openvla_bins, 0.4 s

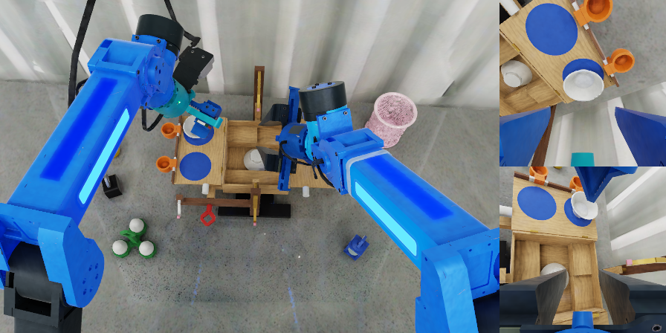R 23 -55 732, -54 -13 83, 12 -99 -8, 38. L -109 -95 736, 19 12 97, -85 -47 23, 70. Camera 802, 1 -42 -91

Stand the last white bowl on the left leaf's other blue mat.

125 135 146 71 168 198 118 128 127 128 128 128 128 212
